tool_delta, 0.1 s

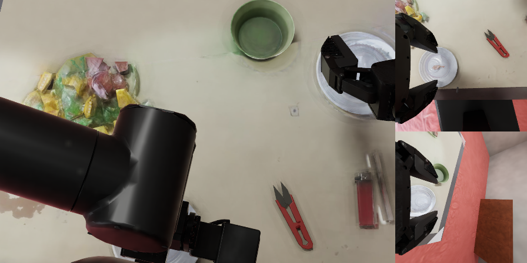R 225 762 331, -14 58 80, 99 0 16, 82. L -56 876 66, 0 100 1, -22 1 -98, 81. Camera 887, 0 97 24, 100 0 0

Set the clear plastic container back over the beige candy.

L500500478500500500502
